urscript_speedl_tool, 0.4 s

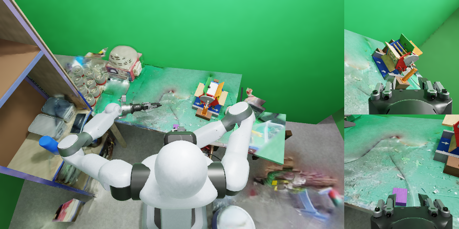R 54 1185 542, 0 69 72, 100 -3 2, 50. L -76 1076 659, 96 14 24, 27 -70 -66, 49. Camera 1247, 1 88 48, 100 -1 0

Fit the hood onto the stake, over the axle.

speedl(in_tool([-0.024, -0.024, 0.005, -0.04, -0.02, 0.10]), a=5) # right
rq_move(112) # right
speedl(in_tool([0.000, 0.000, 0.000, 0.00, 0.00, 0.00]), a=5) # left
rq_move(113) # left
